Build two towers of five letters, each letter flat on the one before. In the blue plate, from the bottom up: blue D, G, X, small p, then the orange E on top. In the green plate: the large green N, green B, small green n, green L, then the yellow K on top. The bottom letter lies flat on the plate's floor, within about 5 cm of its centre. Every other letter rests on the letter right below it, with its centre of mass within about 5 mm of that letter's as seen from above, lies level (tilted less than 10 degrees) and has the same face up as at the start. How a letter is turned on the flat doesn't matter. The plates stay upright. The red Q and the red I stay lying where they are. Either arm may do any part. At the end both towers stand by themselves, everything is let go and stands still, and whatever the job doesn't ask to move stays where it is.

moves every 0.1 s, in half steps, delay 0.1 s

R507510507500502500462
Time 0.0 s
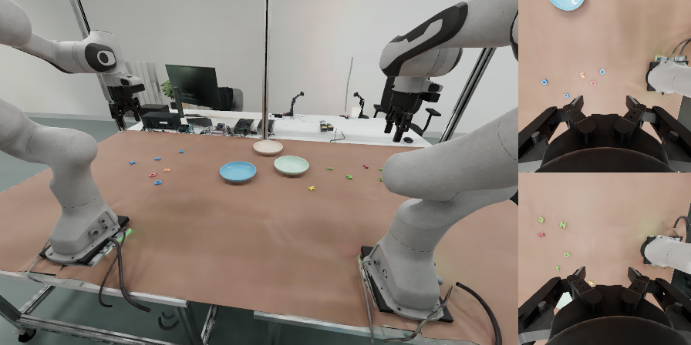C532 R620577430499600497482497402085e599493316 L360581476500600499481499402085e339494361

R512520514502502499462
R522536526502504499466 L500510500500498500461
R526544531502504499475 L502522499500496500461
R532548536500506500484 L503538501502492499464
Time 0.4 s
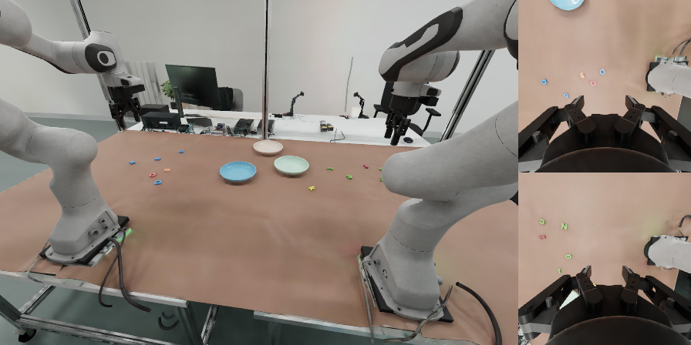C532 R623583434500600498479498402053e600491322 L359582476500600499482499402074e339494361

R531550539502504499494 L506544501503490501472
R531550539502504499500 L506548501503490501481
R531550539502506499500 L507550503502490499490
R533550538 L505552504502490499500
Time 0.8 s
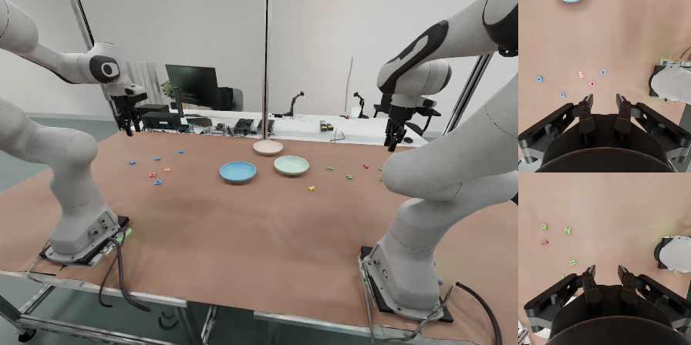C532 R629593442500600499476499403047e602488334 L360592476500600500489500401046e340493363

R534550540502504499500 L504554502500490500500
R531552539503504501500 L506552501500490500500
R531550539503506501500 L506552501500492500500
R531550539500506500500 L507552503500492500500
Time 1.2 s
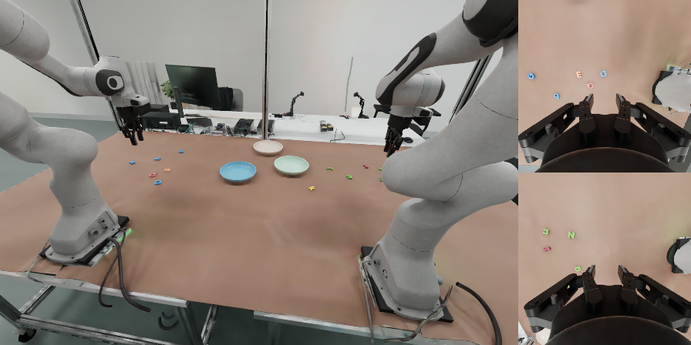C532 R636603449500600500472500404047e606486348 L361602476500600500496500400046e342491369

R531550539 L506552501500490500500
R531550539500504500500 L507552503502490499500
R531550539500506500500 L504552502503490501500
R531550539500506500500 L506554501501490502500
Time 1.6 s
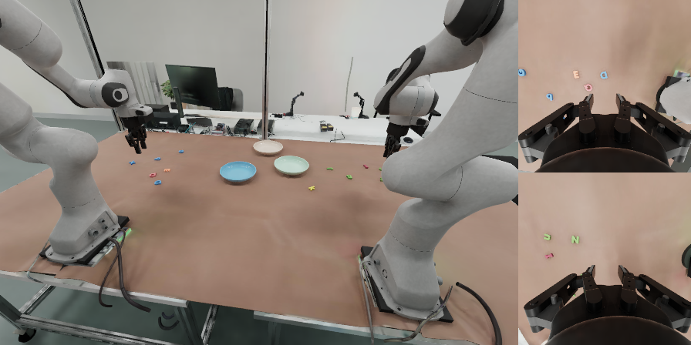C532 R642614457500600500469500405047e609487363 L362613476500600500503500400046e343488377

R530552540500506500500 L506552501500490500500
R530552540 L505552504500490500500
R531550539501504502500 L504552502502490499500
R531550539501506502500 L506554501500490500500
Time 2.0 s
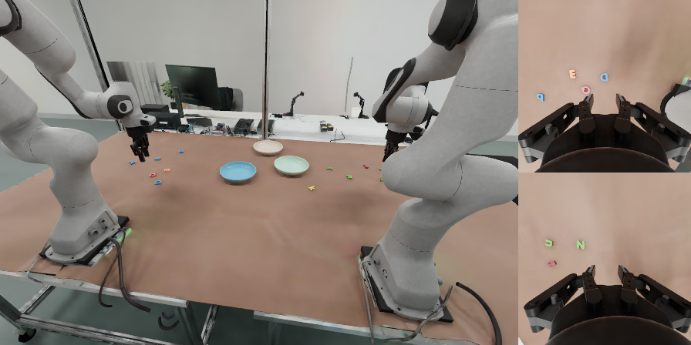C532 R648624464500600500465500406047e614491377 L363623475500600500510500400046e346487387

R533550538 L506552501500490500500
R531552539500504500500 L507552503500492500500
R530552540500506500500 L505552504502492499500
R531550539500506500500 L504552502500490500500
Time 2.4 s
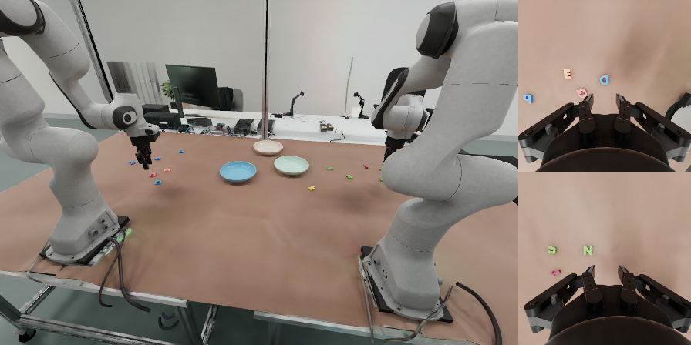C532 R654634472500600500461500408047e617497390 L364634475500600500516500401046e348486400

R528546537 L503548501500490500500
R519530524500502500500 L504530502
R513524520 L502524503503496501500
R511520517500502500500 L502522503
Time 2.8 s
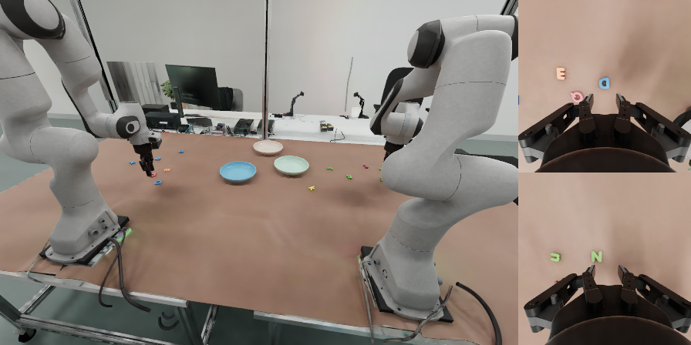C532 R659641477500600500460500408047e621503398 L365641475500600500521500402046e350488411

R515524519 L503526501
R513524515500502500500 L503522501500498500500
R509516513 L502514503
R505512511 L501512502
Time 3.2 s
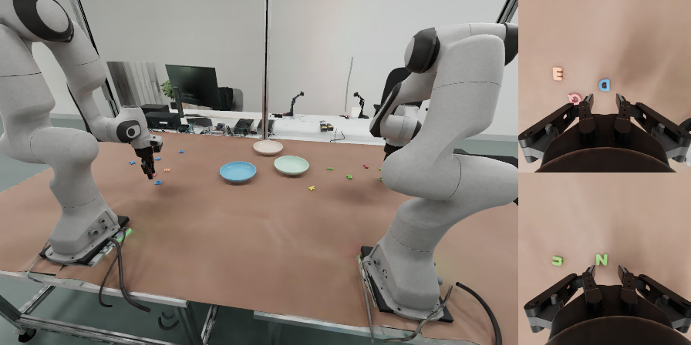C532 R661645480500600500459500409047e622506402 L365645475500600500522500403046e350489416

R507512510 L501514502500498500500
R507514510501502502500 L501514502
R508514509 L499512503
R506512508 L499510503500498500500
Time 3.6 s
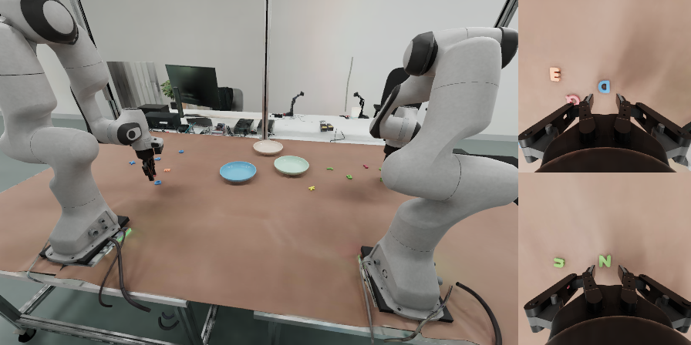C532 R662648481500600500458500409047e623508404 L366648475500600500523500403046e351490419

R502506506 L499506503
hold
hold
hold
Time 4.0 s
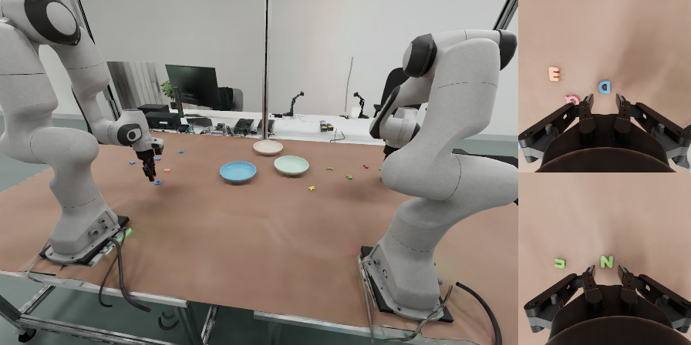C532 R663648482500600500458500409047e624509404 L365648475500600500524500403046e351490421

hold
R507512496 L511510505
R512522492 L522518507
R513528494 L523524506
R506526498 L515524504
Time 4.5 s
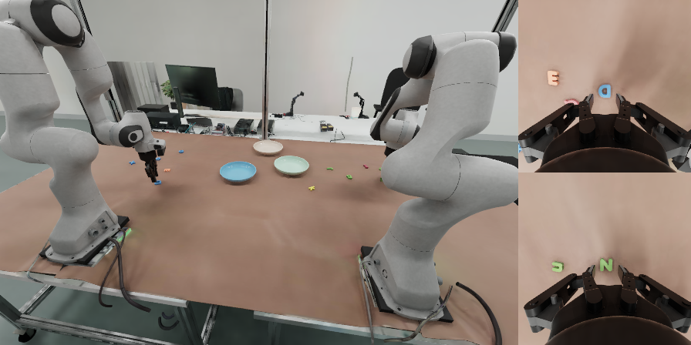C532 R665652481500600500458500409047e625510405 L369651476500600500524500403046e352492424

R499518503 L502520503
R499514503500498500500 L502518503500498500500
R501510502 L501512502
R501508502 L501508502
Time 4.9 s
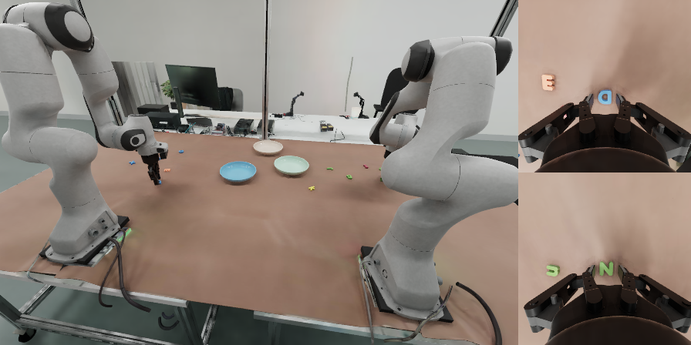C532 R664655481500600500458500409047e625512407 L369655476500600500525500403046e353494429

R501506502500500500460 L500504500500500500460
R501504502500500500460 L500504500500500500460
R501500502500500500460 L501502502500500500460
R500500500500500500466 L501500502500500500465
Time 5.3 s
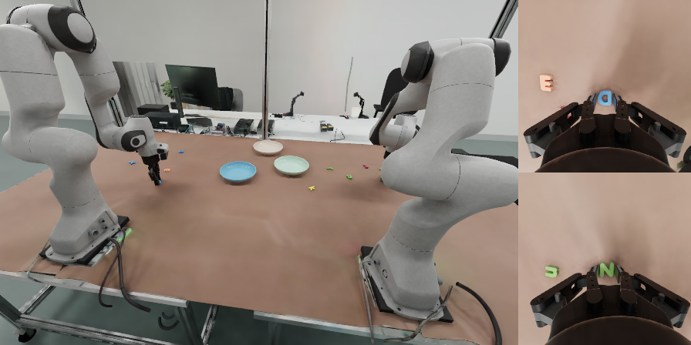C532 R665656481500600500458500409027e626513408 L369656476500600500525500403026e354495431

R500500500500500500473 L500500500500500500474
R500500500500500500473 L500500500500500500474
R497486499500500500473 L500488500500500500474
R497472499 L503476501
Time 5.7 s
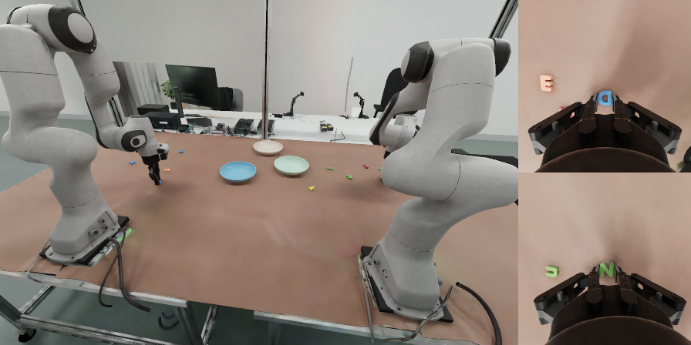C532 R665655481500600500458500409027e625512407 L369656477500600500525500403026e353494429

R481460503 L513464501
R463458506499498498490 L523462501
R442474510 L539472505
R436486512499498498490 L549482508
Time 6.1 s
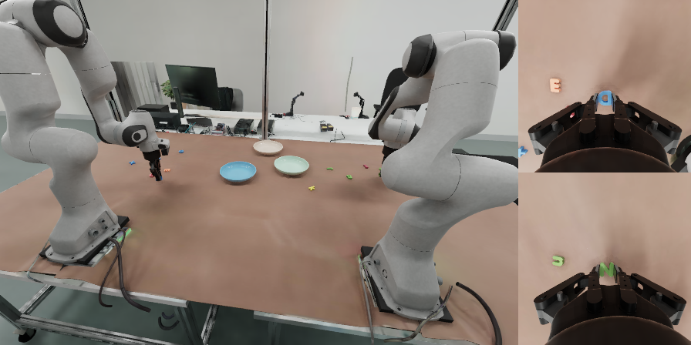C532 R658648483500600500459500409027e622508405 L374649478500600500525500403026e353492424

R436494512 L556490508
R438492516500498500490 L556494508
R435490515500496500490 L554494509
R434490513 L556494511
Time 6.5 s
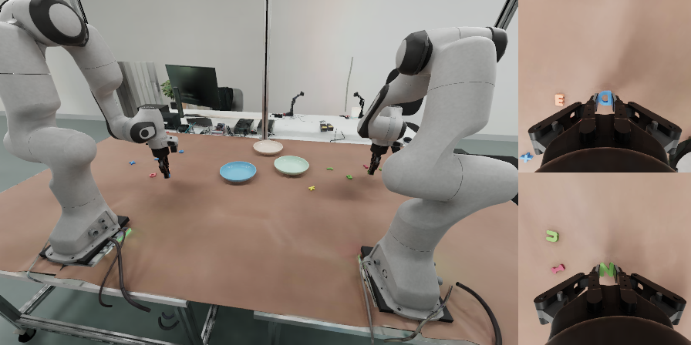C532 R644647487499600501462500408027e617507404 L385647480500600500525500403026e356492423

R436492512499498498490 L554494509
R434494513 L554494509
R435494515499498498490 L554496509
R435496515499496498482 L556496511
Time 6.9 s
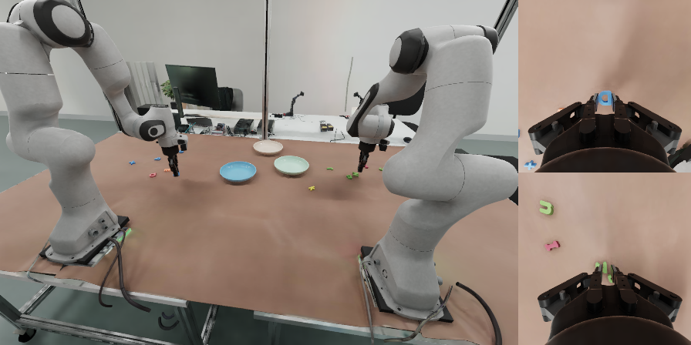C532 R630646490500600500463500407009e612506405 L396646482500600500525500403026e359493424

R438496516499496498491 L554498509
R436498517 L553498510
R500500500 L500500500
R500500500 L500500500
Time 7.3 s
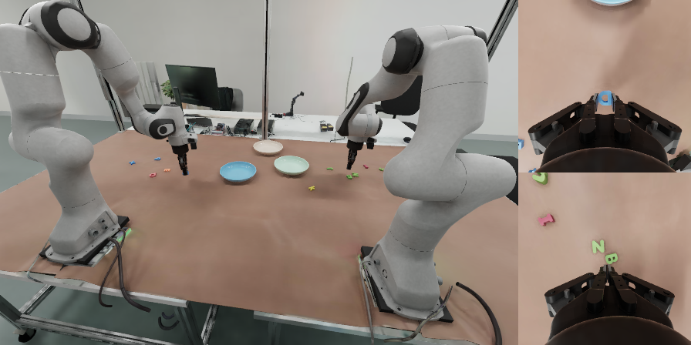C532 R618645493500600500465500406002e608506405 L405645483500600500525500403026e362494426

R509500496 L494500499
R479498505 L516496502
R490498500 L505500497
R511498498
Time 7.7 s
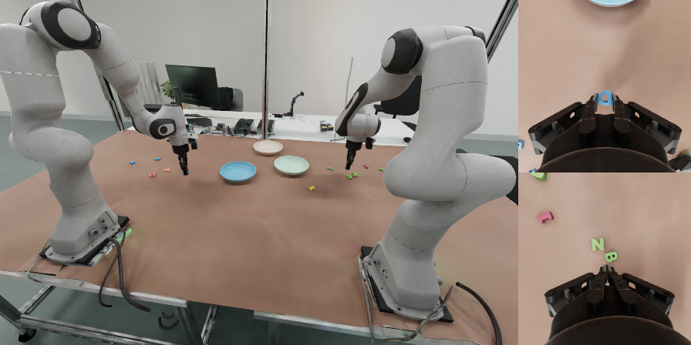C532 R619645493500600500465500406002e608506405 L405645483500600500525500403026e362494426

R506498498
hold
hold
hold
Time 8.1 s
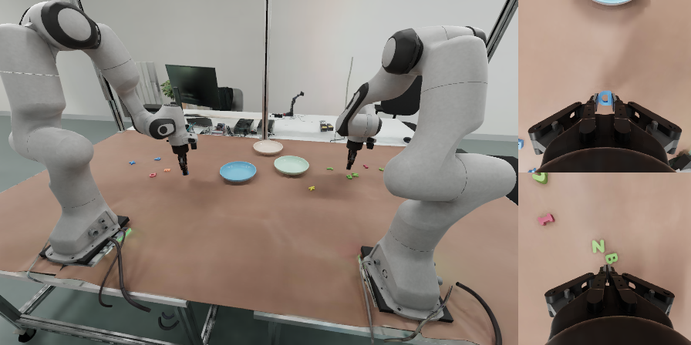C532 R620645492500600500465500406002e608506405 L405645483500600500525500403026e362494426

hold
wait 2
L514498503
L528498505
L547498509
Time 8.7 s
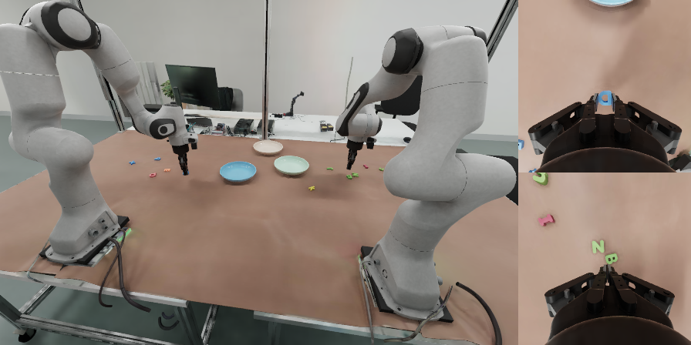C532 R620645492500600500465500406002e608506405 L407645484500600500525500403026e363495427

L557498509
L564498512
L565496514
L565498514
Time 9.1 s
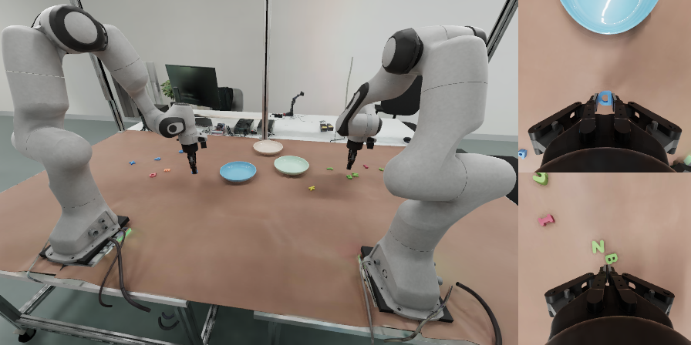C532 R620645492500600500465500406002e608506405 L419645486501600500525500403026e367497429

L567498513
L567498513
L568496514
L566496516
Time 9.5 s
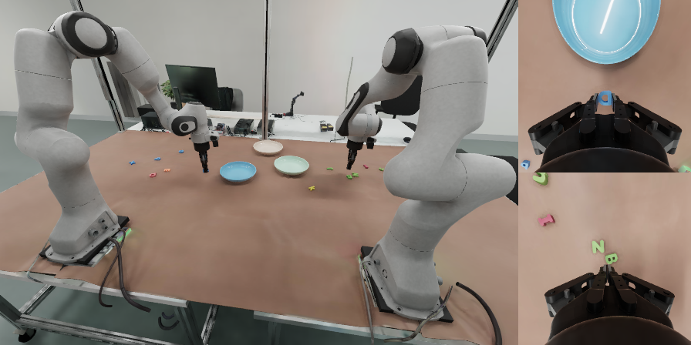C532 R620645492500600500465500406002e608506405 L433644488501600500525500403026e372500432

L566498516
L567500513
L567500513
R509508503501496502540 L567500513
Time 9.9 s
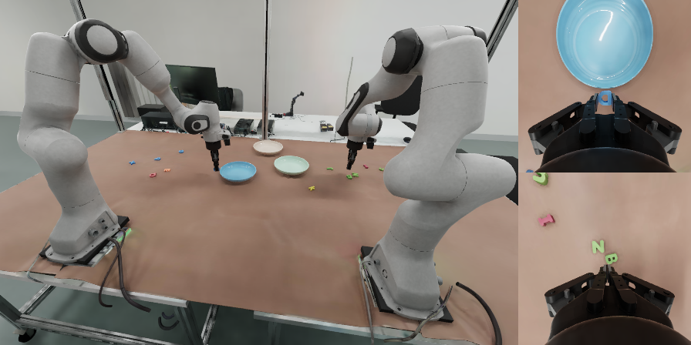C532 R620645492500600500465500406002e608507405 L447644490501600500525500403026e378505435

R517514508501492502540 L561500514
R517514508501494502540 L539502512
R513514508501496502534 L530502509
R507510507501496502525 L527500508
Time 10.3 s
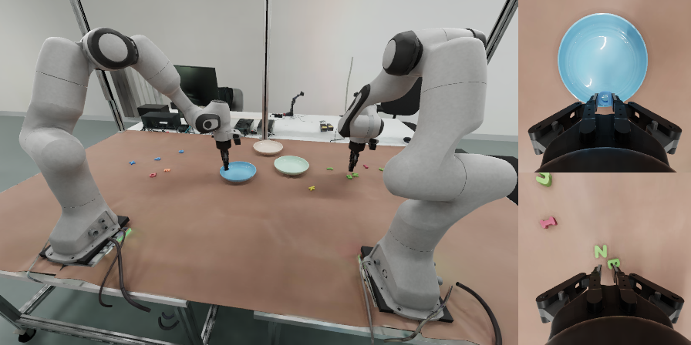C532 R623647493500600500469500405031e610508407 L456644492501600499525499403026e383509438

R511510509501496502516 L532500507
R511512509500496500507 L524500508
R507508507 L516500506
R505508504 L513500505
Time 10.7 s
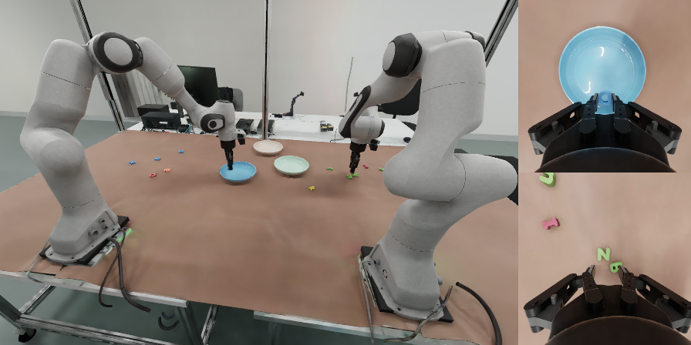C532 R625649494500600500471500404048e610509408 L462644493501600499525499403026e385511439

R508506504 L515500504
R506508505501498502500 L515502504
R506508505 L515500504
R503506505 L512500504
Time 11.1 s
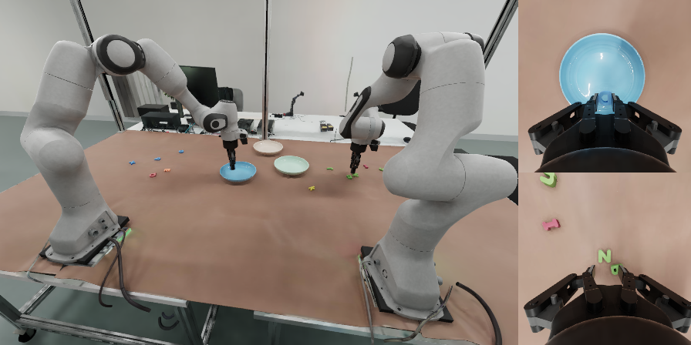C532 R626649494500600500472500404047e611510408 L465644494501600499525499403026e386512439

R502504506 L505500504
R499502506
R499504503
hold
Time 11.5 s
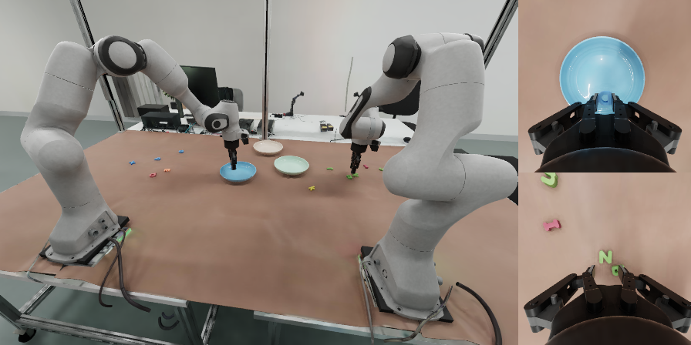C532 R627650494500600500472500404047e611510409 L465644494500600499525499403026e387513439

hold
hold
hold
hold
hold
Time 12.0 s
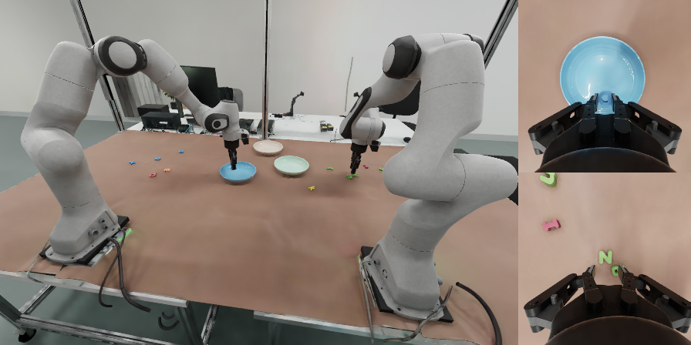C532 R627650494500600500472500404047e612510409 L465644494500600500525500403026e387513439

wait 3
R513504498500498500500 L505514504
R525508495 L509530506
R528516495 L511538505
R519518497500498500500 L508532504
